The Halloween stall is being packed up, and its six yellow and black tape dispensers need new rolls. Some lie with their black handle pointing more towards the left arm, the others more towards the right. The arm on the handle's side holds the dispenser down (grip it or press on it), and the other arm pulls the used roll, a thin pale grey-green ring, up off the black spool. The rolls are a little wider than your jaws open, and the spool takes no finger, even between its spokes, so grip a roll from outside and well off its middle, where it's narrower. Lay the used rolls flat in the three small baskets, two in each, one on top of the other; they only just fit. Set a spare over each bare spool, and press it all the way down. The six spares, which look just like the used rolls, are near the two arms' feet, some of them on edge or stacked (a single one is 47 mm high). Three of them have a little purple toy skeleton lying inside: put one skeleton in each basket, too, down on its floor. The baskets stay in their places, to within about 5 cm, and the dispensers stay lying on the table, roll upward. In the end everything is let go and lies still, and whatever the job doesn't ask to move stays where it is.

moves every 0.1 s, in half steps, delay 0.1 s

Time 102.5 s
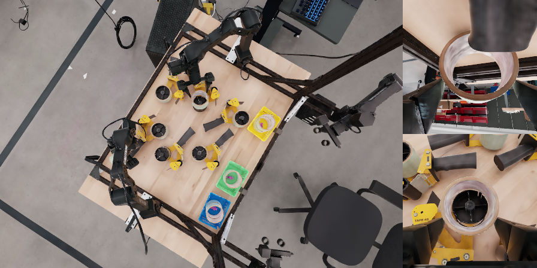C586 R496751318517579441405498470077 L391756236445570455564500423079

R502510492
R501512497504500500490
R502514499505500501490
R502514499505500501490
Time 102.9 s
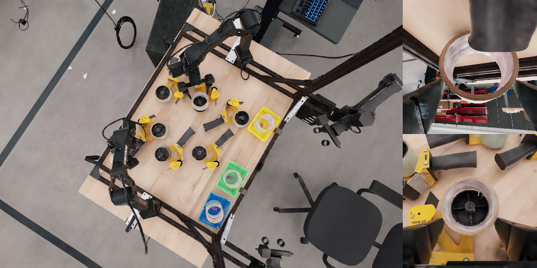C586 R497753317517580442405498470077 L391756236445570455564500423079

R502516499510500501490
R499516498514500504490
R501516497516500504490
R499516498516502504490
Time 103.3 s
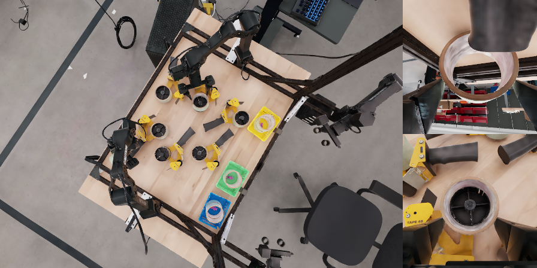C586 R497756317515584448405498469076 L391756237445570455564500423079

R499514498516502504490
R501514497516502504490
R502516499508500502490
R500520500
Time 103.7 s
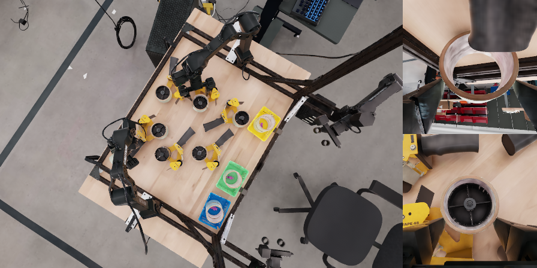C586 R497759316512590458405499470074 L391756237445570455564500423079

R501520502
R501520502
R500518500
R502518499
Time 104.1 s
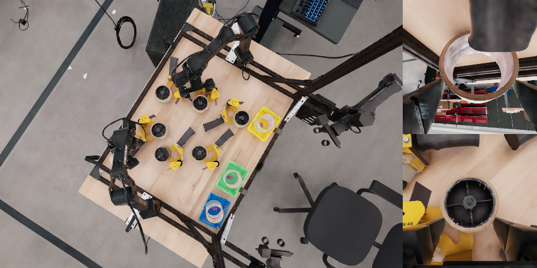C586 R497762317512590458405499470072 L391756237445570455564500423079

R502512499
R500500500
R500500500500500500490
hold
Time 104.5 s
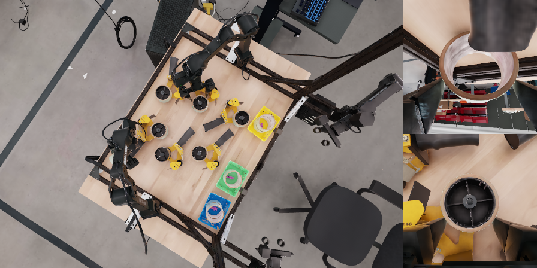C586 R496763317512590457405499470072 L391756237445570455564500423079

hold
hold
hold
R500502500500500500514 L500482500
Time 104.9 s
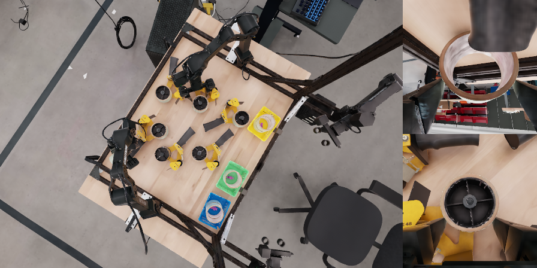C586 R496763317512590457404498470071 L391756237445570455564500423079

R500502500500500500509 L499466498
R500494507500500500508 L502430499512502493490
R496482516 L502404499522502487490
R497458527505492504500 L514410501532502479490
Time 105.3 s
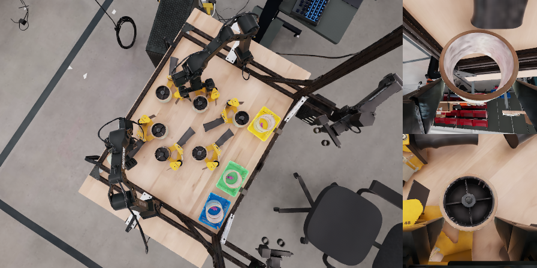C586 R496762318511590457404498471079 L392747237447574459564503423079

R499438531506484510500 L526430501536504474490
R505436536515466526500 L539460500534504463490
R508446542523452535500 L543480502531506458490
R507450547525444543500 L556496504532506453490
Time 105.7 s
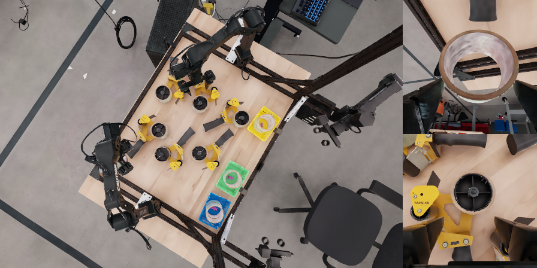C586 R496751324507593464411490455079 L397735237464591479563507423079

R509454550525444543500 L566500501535506449490
R510460548527444542500 L573500501537506445490
R510464545527444542500 L575500502538506443490
R507468547527444542500 L573504501538508443490
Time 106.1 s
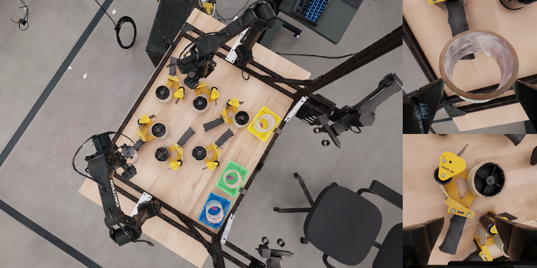C586 R497742333490597480441478422079 L410736237499600503563503422079

R508468549526444540500 L571508502539508444490
R510468548524444541500 L571518502539506444490
R510468548525442543500 L573522501539506444490
R510468548527442542500 L572534499540504446490
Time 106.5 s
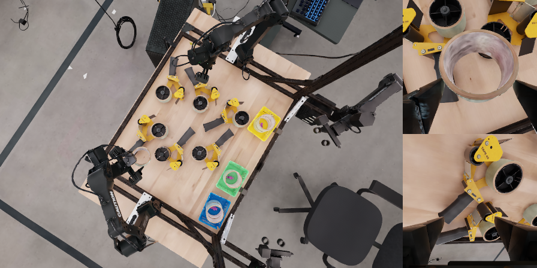C586 R499736342468594487483481403079 L424739238537588529561501421079

R510466545526444540500 L569544499541504448490
R507474540522454533500 L558544500535502456490
R507478531519462528500 L547538500528502465490
R505486520511474519500 L530526499517502478490
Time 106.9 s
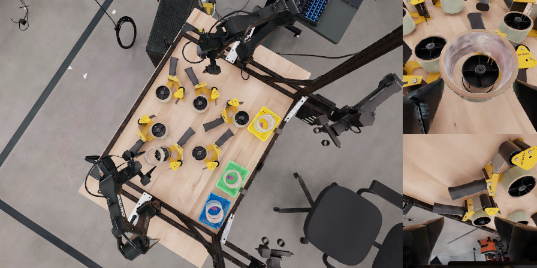C586 R500730350450585486522497403079 L437747239563561548560502420078

R504492514507482512500 L518516499510502485490
R501498506503492505500 L507506500506500494490
L503504498
hold
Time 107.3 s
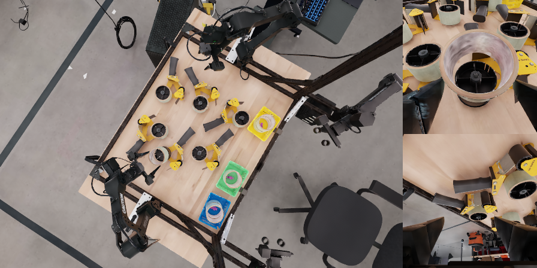C586 R500728353445582483533502406079 L441750239568551552560502420078

hold
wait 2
L498506501
L497512499
L497514499
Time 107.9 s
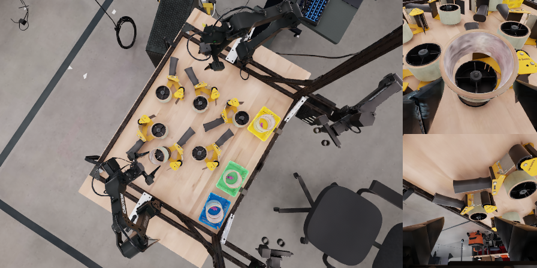C586 R500728353445582483533502406079 L441751239568551552560502420078

L497516502
L503512505
L509510507
L508510505498502501490
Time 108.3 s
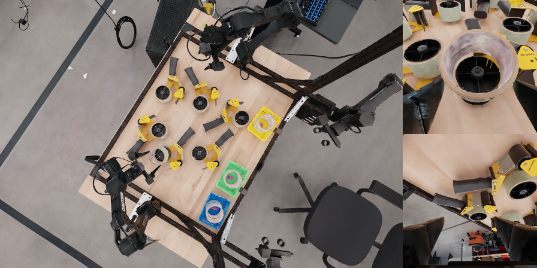C586 R501728353445582483533502406079 L441754239568551552560502420078

L503512501495502503490
L498512501
L501512502498500504490
L501514502495498508490
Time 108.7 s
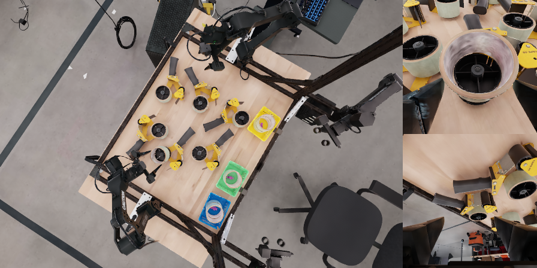C586 R501728353445582483533502406079 L441756240567554551559502419078

L503516501491498512490
L502514503490500515490
L500514504490500515490
L502514503489500513490
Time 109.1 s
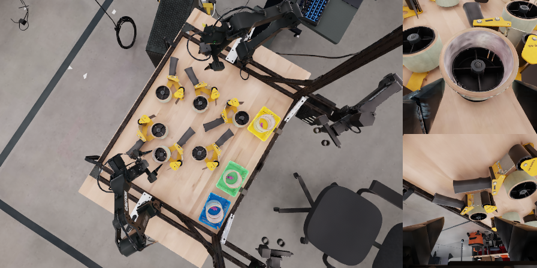C586 R501728353445582483533502406079 L442759240563562548559502420077

L502514503490500515490
L499516503494500510490
L499516503
L500518500
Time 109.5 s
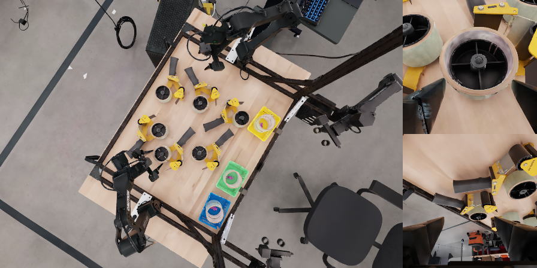C586 R500728353445582483533502406079 L442762240558569544559502419075

L501518502
L500518500
L500518500
L500512500
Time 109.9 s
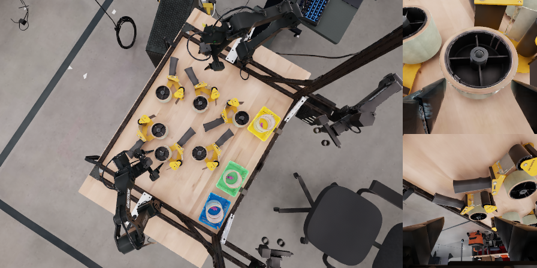C586 R500728353445582483533502406079 L442765241558569544559502420073

L502506499
L500500500
hold
hold
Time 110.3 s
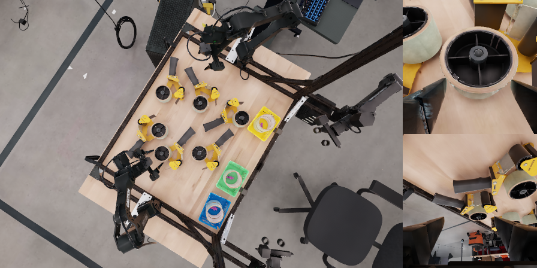C586 R500728353445582483533502406079 L442765241558568545559502420073

hold
hold
L500502500500500500514
L498502501500498500508
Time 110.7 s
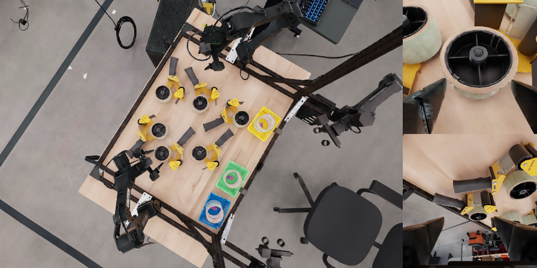C586 R500728353445582483533502406079 L442765241558568544559502420073

L494496494500500500507
L488486491
L488462488500498500500
L495442484
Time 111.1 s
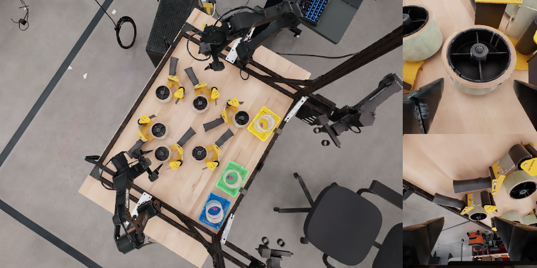C586 R500728353445582483533502406079 L440763240558569545559502420079

L521432476495488503500
L544432469491478508500
L564430460486470508500
L570424456486468508500
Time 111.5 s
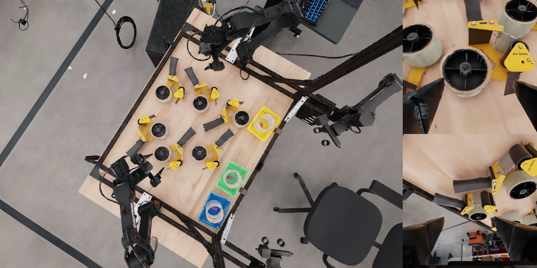C586 R500728353445582483533502406079 L446750235550572547567501426079

L572424457489470509500
L568426457488468507500
L556438465490474506500
L544450472492480507500
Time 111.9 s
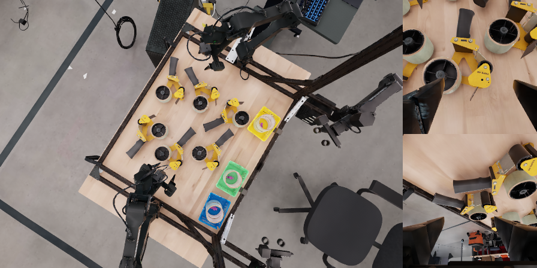C586 R500728353445582483533502406079 L459736226535580549581500441079

L528468481496486505500
L519480489497490502500
L508490498
L502496499
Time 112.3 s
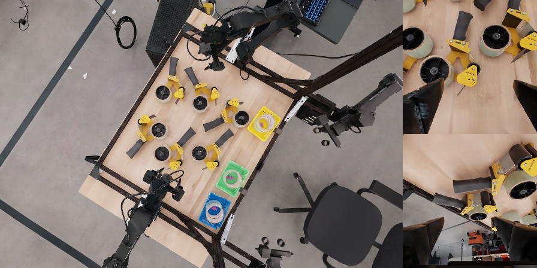C586 R500728353445582483533502406079 L464729222528582549586501449079

hold
hold
hold
hold
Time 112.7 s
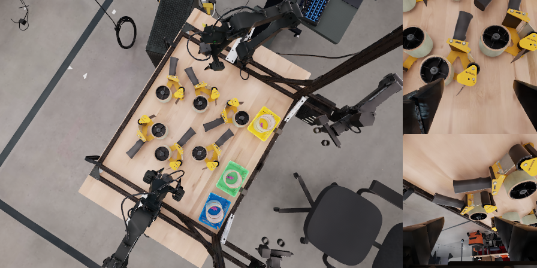C586 R500728353445582483533502406079 L464729222528582549586501449079

hold
hold
hold
hold
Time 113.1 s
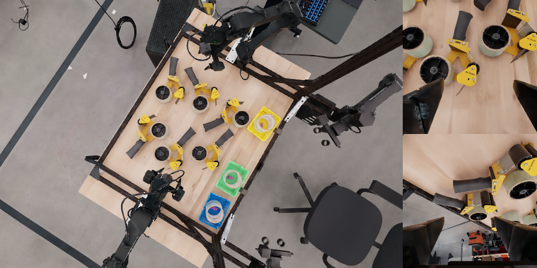C586 R500728353445582483533502406079 L464729222528582549586501449079

hold
hold
hold
hold
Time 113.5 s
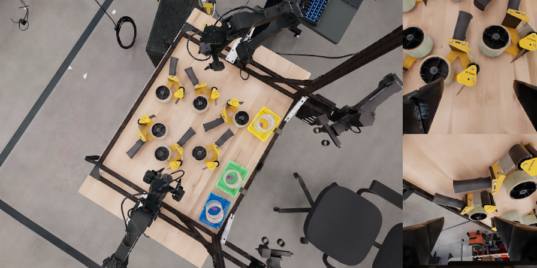C586 R500728353445582483533502406079 L464729222528582549586501449079

hold
hold
hold
hold
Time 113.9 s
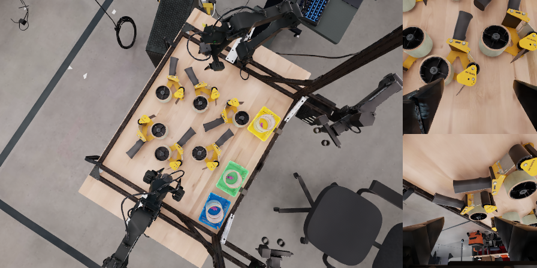C586 R500728353445582483533502406079 L464729222528582549586501449079

done
